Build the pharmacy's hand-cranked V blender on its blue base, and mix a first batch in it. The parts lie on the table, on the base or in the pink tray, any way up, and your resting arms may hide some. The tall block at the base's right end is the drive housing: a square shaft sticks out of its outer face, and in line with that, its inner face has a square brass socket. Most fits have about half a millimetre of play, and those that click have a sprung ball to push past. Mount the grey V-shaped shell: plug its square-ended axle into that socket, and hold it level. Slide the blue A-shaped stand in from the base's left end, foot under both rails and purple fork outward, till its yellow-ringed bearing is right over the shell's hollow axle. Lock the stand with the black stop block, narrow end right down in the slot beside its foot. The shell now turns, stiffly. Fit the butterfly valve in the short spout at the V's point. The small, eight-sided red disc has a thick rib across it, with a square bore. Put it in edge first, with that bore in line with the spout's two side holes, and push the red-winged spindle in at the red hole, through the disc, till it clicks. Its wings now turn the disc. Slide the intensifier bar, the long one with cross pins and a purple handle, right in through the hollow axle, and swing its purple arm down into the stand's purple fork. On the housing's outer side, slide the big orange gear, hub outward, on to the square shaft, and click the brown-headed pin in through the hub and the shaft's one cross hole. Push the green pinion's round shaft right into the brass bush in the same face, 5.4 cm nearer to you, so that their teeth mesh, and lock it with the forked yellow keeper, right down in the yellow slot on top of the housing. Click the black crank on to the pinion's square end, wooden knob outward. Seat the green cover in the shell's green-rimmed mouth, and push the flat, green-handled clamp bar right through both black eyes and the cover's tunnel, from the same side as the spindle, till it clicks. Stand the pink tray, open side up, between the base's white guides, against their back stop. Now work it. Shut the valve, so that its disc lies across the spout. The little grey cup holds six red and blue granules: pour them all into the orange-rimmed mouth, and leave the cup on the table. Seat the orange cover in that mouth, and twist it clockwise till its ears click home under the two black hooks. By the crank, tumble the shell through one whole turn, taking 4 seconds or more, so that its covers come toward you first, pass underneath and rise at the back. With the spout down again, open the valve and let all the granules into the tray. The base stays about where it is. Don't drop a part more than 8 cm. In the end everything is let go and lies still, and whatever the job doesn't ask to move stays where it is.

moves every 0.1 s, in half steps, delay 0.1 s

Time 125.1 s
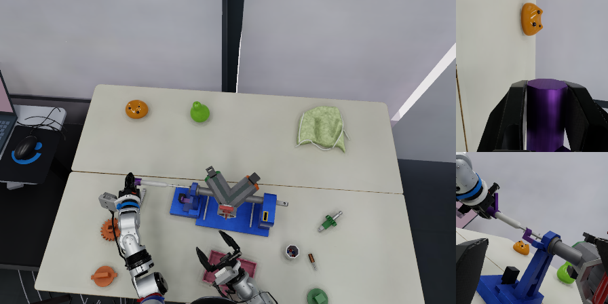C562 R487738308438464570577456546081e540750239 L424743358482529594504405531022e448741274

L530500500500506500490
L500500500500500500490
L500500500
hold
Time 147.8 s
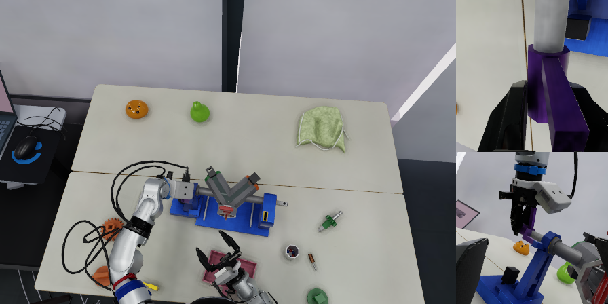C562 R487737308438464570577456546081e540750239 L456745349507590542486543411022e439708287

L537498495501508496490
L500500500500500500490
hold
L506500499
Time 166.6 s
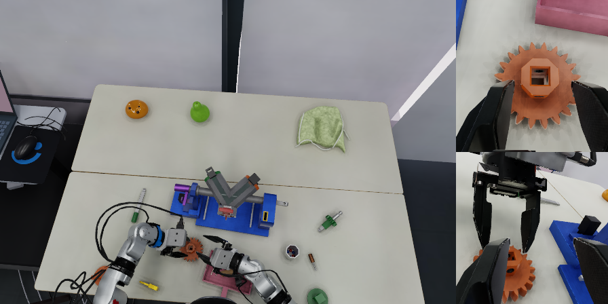C562 R478757308411527537530474592049e547745253 L468765306569571492489499401042e425727267

R490566499446470468500 L477366533517500478500e477438505
R494550499457478476500 L506354539525502469500
R496540499464482481500 L533358539526502463500
R500524502479490489500 L556358545532500460540
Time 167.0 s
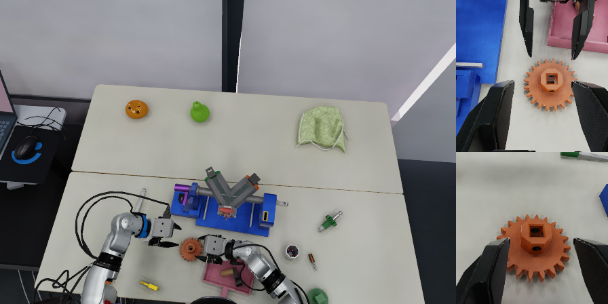C562 R475767307413548512512495599049e544741264 L467744312578563498488512401042e422719269

R503510505488498496500 L568364544532500460540
R503498507 L585376543532500460526
R503492508 L593386542532500460507e530490543
R503492508 L596406536528500464500e534496541
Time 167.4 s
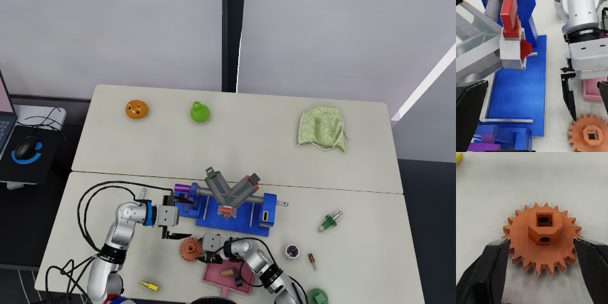C562 R476769307414551508510500600049e543740266 L481724320589544508492532406081e426718275

R503492508 L597426530525500467500
R503494508 L594452524520500473500
R501494506 L586466521519498479500
R501496504 L574486517514498486500
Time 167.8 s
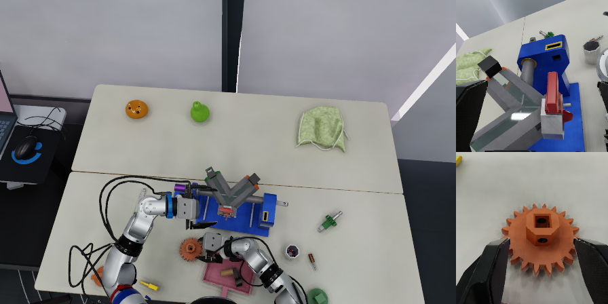C562 R476768307414550509510500599049e543740266 L498717324595528511498543410081e433719281

L565494511512500490500
L549500507509500493500
L538502505509498495500
L520496505507498497500
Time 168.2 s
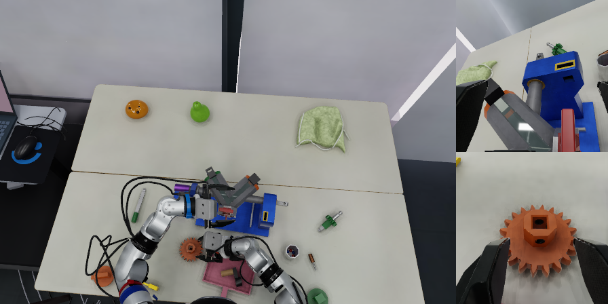C562 R476768308414550509511501599049e543740266 L507719325596525512499546411081e438722283

L510490501505500497500
L502486502
L502484502
L502484502
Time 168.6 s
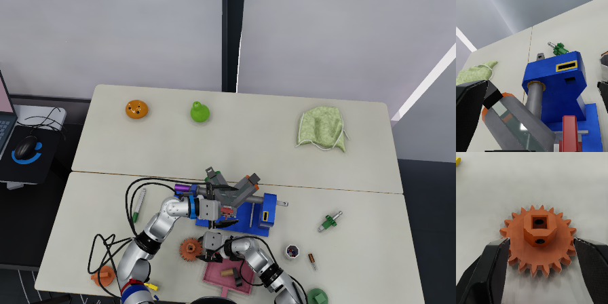C562 R476768308414550509511500599049e543740266 L508720325596525513500546411081e439722284

L502484500
L502486500
L500488500
L500490502
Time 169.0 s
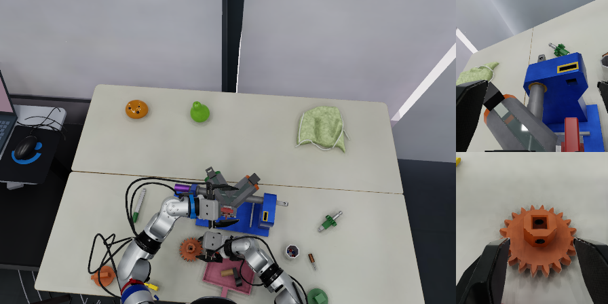C562 R476768308414550509511500599049e543740266 L508719325596524512500547412081e440722284

L500494502
hold
hold
hold
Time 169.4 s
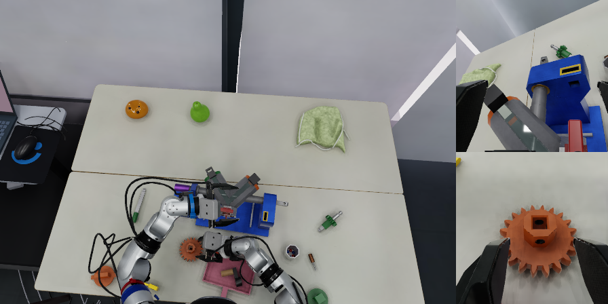C562 R476768308414550509511500599049e542740267 L508718326596523513500548412081e440722284

R484510502
R467520503
R461528504
R467532503
R477526505
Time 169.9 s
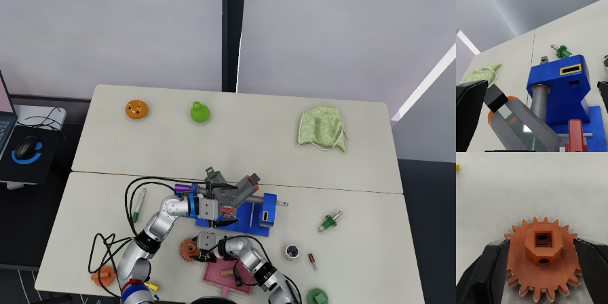C562 R470771308413549508510502599049e538741268 L508718326596523513500548412081e440722284

R481522503
R492514501503498496460
R496510499503498496460
R500506498503498496465
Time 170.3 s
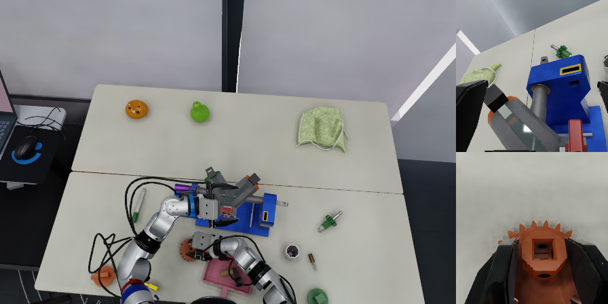C562 R467772309413549508510501599028e535741268 L508718326596523513500548412081e440722284

R500506498500500498473
R500506498500500498473
R500506498500500498473
R500506498
R500506498
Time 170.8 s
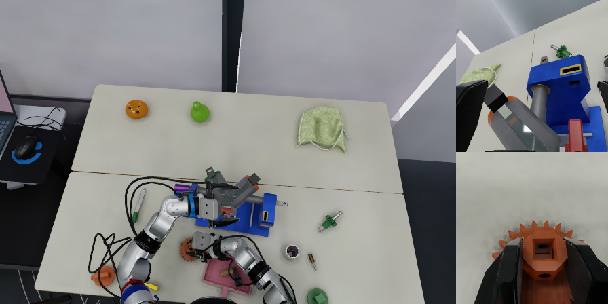C562 R467772309413549508510501600028e535741269 L508718326596523513500548412081e440722284

R500506498
R500506498
R502506498
R502504498
R502504500
R502506498
R502504498
R502480498500502500490
R503454496500502502490
R511440481494514515490
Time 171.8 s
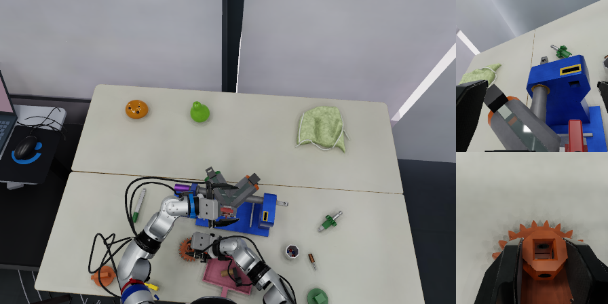C562 R468772308415552509511500599028e537742266 L508718326596523513500548412081e440722284

R518432472488526529490
R534428462484536538490
R545422466486540542490
R563412471489548547490
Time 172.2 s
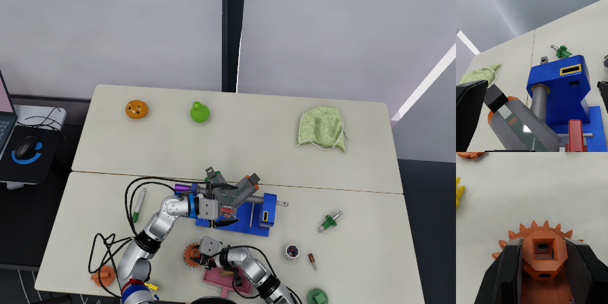C562 R474764302411539523530514594028e542745255 L508718326596523513500548412081e440722284

R578404475491554549490
R601396486497562548490
R616392495504566545490
R630394509512566540490
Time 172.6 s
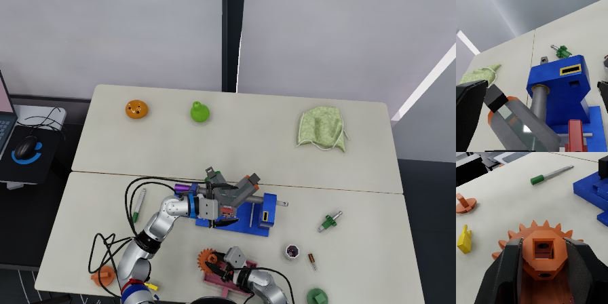C562 R494750298420518558560533573028e545747232 L508718326596523513500548412081e440722284

R635396518521566537490
R639404530527560534490
R640414536530556533490
R641426547530546533490
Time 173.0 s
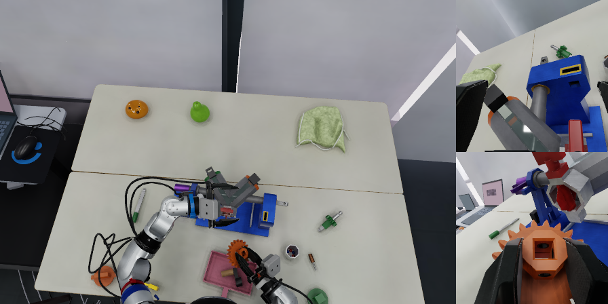C562 R515737303443498582576537554028e544746222 L508718326596523513500548412081e440722284

R642440551527538534490
R637456560523524540490
R630470563518514545490
R612490565505502551490
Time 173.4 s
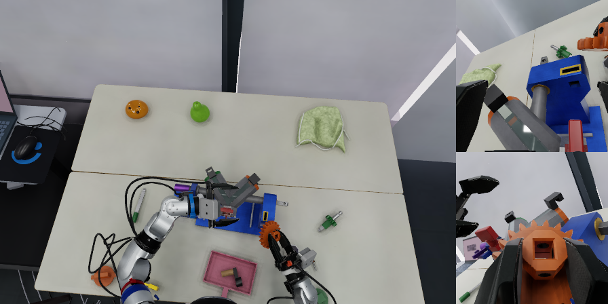C562 R537729314460476589575547546028e545747229 L508718326596523513500548412081e440722284

R598502563496494554490
R576516560485486561490
R564524558476484565490
R547532553470482570490
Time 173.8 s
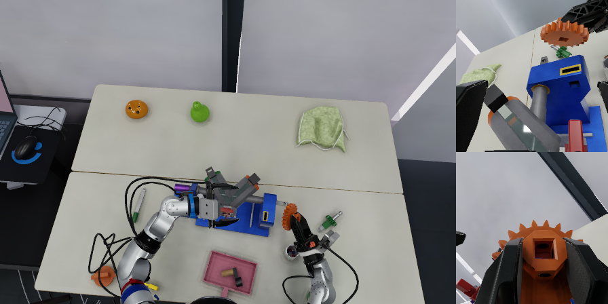C562 R551732326464471589553572545028e550746243 L508718326596523513500548412081e440722284

R535536550464482570490
R522536542465484564490
R517530533466488556490
R511520524473492545490
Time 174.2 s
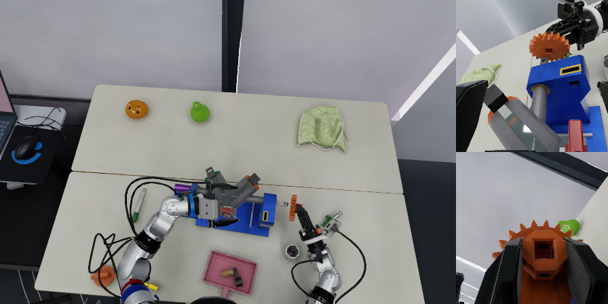C562 R553740334465479591518594528028e553743252 L508718326596523513500548412081e440722284

R510510518479494535490
R509498509491496521490
R510488503501500510490
R510484499506502503490
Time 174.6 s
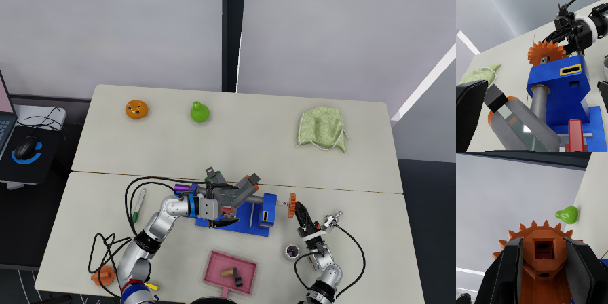C562 R553744336465485592503598517028e553741255 L508718326596523513500548412081e440722284

R510480501506502503490
R508480501506502501490
R508480501508502501490
R508482501506502501490
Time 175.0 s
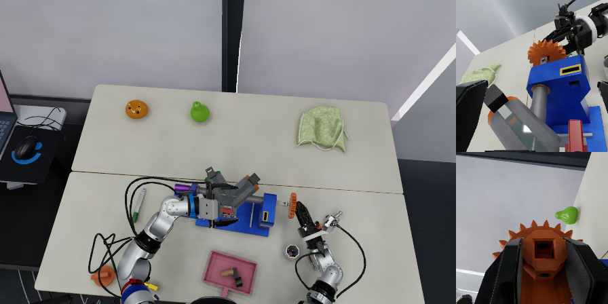C562 R554743336466484592503598518028e554741255 L508718326596523513500548412081e440722284

R504486501
R502492500
hold
hold
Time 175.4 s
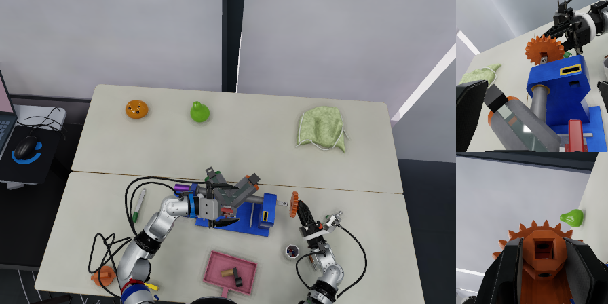C562 R554741337466482592502598520028e554741255 L508718326596523513500548412081e440722284

hold
R494502499
R486502498496500501490
R488500496
R494500497
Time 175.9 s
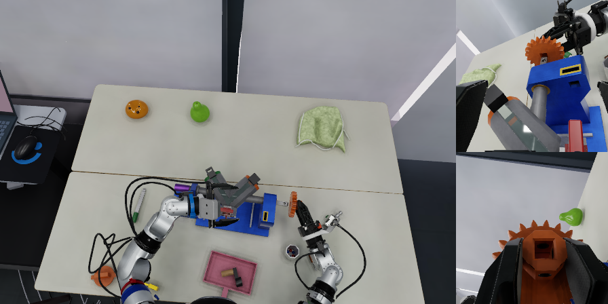C562 R553741336466483593502598519028e553742255 L508718326596523513500548412081e440722284

hold
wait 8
R498502500
hold
R494502501
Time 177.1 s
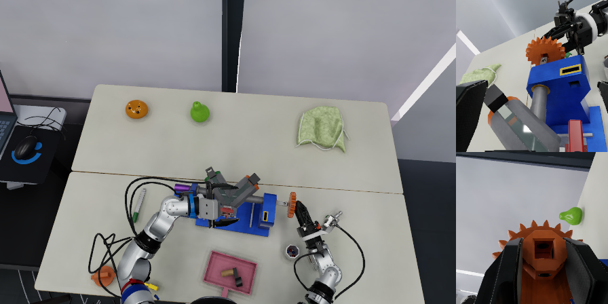C562 R552741336466483593501598518028e552742255 L508718326596523513500548412081e440722284

R492500501
R490502503
R490500503
R486500502
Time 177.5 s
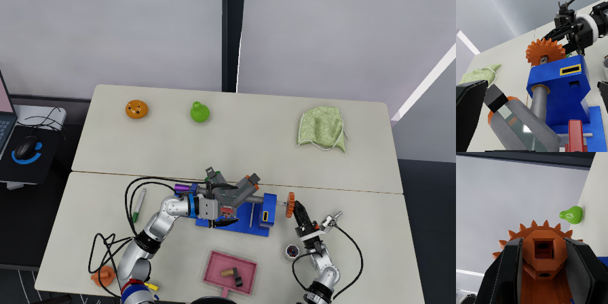C562 R551741336466483593501598518028e551743254 L508718326596523513500548412081e440722284

R484500502500498500490
R481500503
R479500503
R477500503
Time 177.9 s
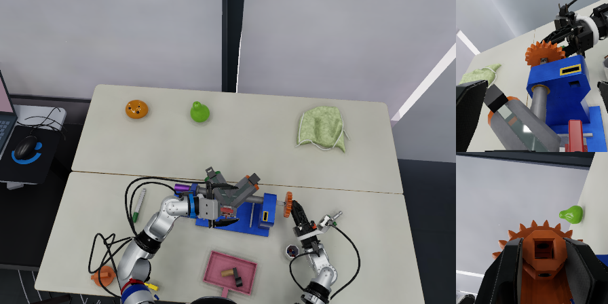C562 R549742337466483593501598518028e550744254 L508718326596523513500548412081e440722284

R477498503
R479498503
R479500503
R479500503
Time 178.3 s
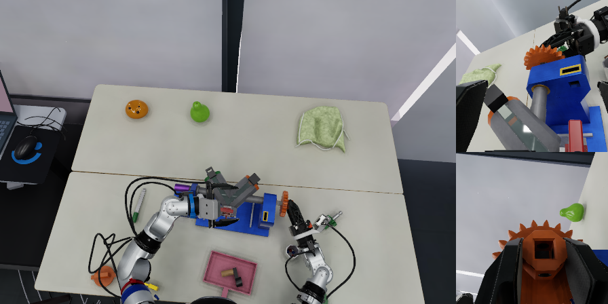C562 R546742337467483593501598518028e548745254 L508718326596523513500548412081e440722284

R479498503
R479498503
R477498503
R477500503
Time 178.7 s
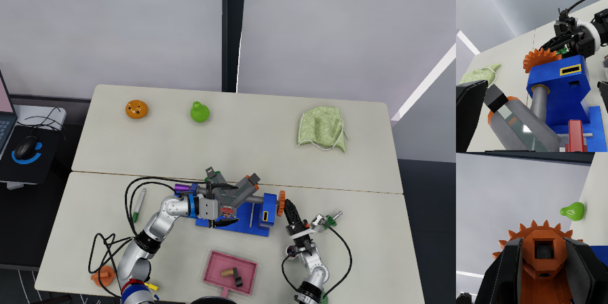C562 R544742338468483593501598518028e546746254 L508718326596523513500548412081e440722284

R479498503
R481498503
R479498503500494498490
R480500501500492498490
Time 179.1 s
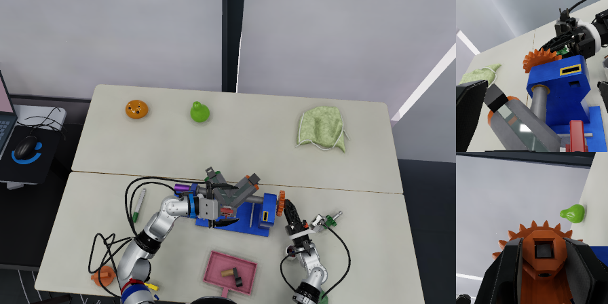C562 R544742338469483593501598518028e545746254 L508718326596523513500548412081e440722284

R478498501500492498490
R478500501500492500490e488500510
R484500502e489502508
R486500500
R486500500
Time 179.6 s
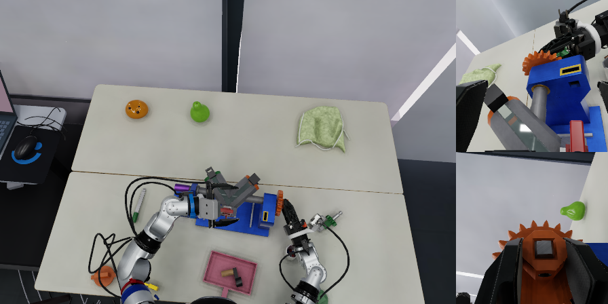C562 R543742338467484593501598518028e544746254 L508718326596523513500548412081e440722284

R486498500
R486500500
R486500500
R488498500
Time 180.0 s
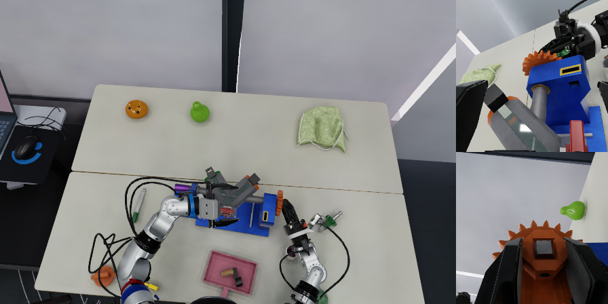C562 R543742338467484593501598518028e544746255 L508718326596523513500548412081e440722284

R490498501
R492500499
R492498499
R496500499500498500516
R500500500500500500516
R527500496500500500513
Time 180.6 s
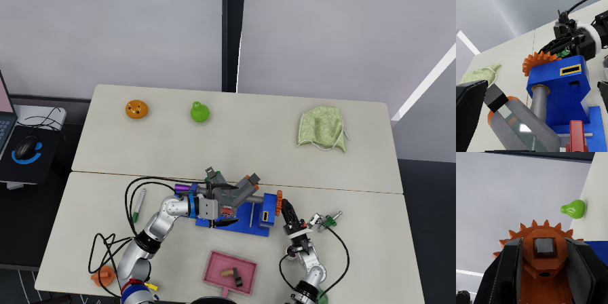C562 R541741338465482592500598519040e545746255 L508718326596523513500548412081e440722284

R557506494496504497500
R563520481481490477500
R563530469468478457500
R548540459456462439500
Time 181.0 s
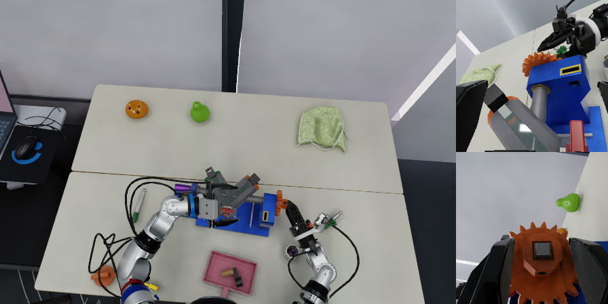C562 R548743334454495589512599512042e553740256 L508718326596523513500548412081e440722284

R537550453449454434500
R535556453447456436500
R537558453448460438500
R535556457455468447490
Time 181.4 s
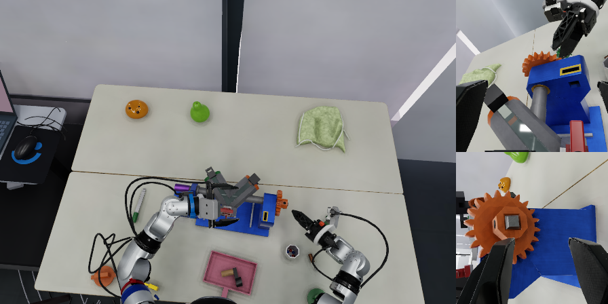C562 R552749326435542563551586496040e566723262 L508718326596523513500548412081e440722284

R538554459461472450490
R538548461464474452494
R542544464467474451500
R544542462467474449500
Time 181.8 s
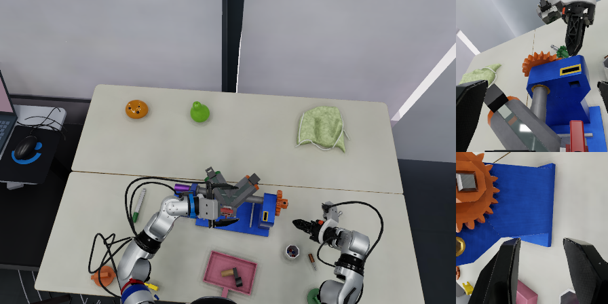C562 R554754320437566541570571493033e566714268 L508718326596523513500548412081e440722284

R546542462467472447500
R546542458466468443500
R547542456462464440500
R549542453459460435500
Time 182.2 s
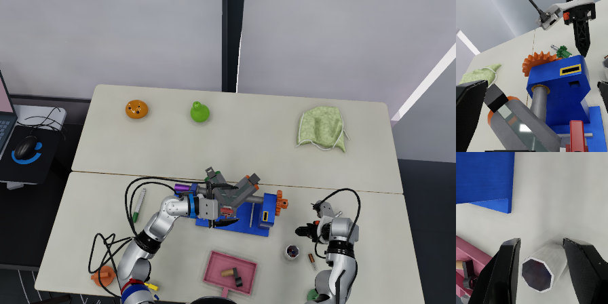C562 R558760313455588513589546499033e561709274 L508718326596523513500548412081e440722284

R553540453457456431500
R555534455463460436500
R552528463468462443500
R542518474476470456500
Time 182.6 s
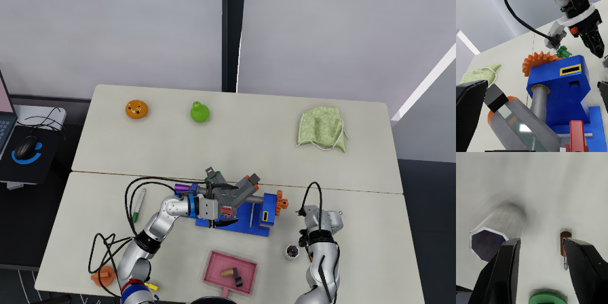C562 R564766306488598482597515517033e556709279 L508718326596523513500548412081e440722284

R535512483481476463500
R529504492491488477500
R524498499500496486500
R520496505503500492500
